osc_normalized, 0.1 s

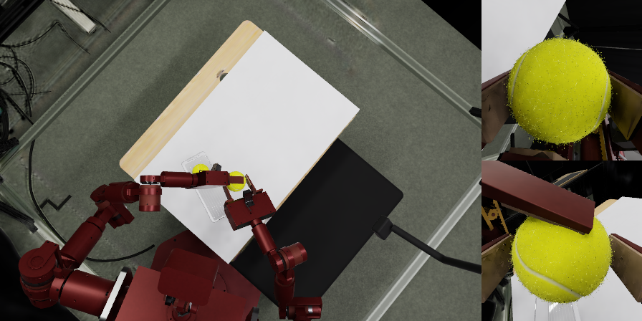R 398 -26 261, 69 65 -31, 55 -75 -36, 74. L 400 -19 264, 25 -79 -56, 20 -52 83, 60. Camera 334 -60 1535, 11 3 -99, 29 -96 0

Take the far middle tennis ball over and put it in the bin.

[0.000, 0.000, 0.000, 0.000, 0.000, 0.000, -0.83, 0.000, 0.000, 0.000, 0.000, 0.000, 0.000, 0.49]
